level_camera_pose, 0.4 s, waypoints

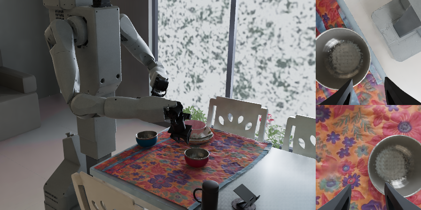R 124 784 1629, 24 91 34, 88 -5 -48, 43. L -58 783 1912, -36 91 -19, -37 5 93, 41. Base. Head 0 56. Camera 908, 0 34 94, 100 0 0
R531696657524591534588495452043 L486696728464591481463505593041 B500500500 E500500

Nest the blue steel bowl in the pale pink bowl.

R531696657524591534588495452044 L485701728468592477463510593048 E500501
